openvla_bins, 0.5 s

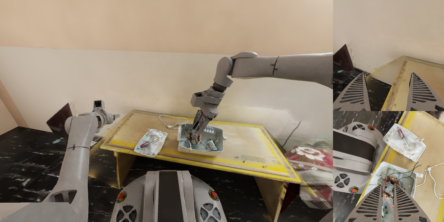R 154 95 705, -27 79 55, -22 -61 76, 29. L -369 34 858, -19 -3 98, 98 -10 19, 119. Base. Camera 607, 1 -87 -49

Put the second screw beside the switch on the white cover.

176 127 120 119 149 134 65 128 128 128 128 128 128 253 128 128 128
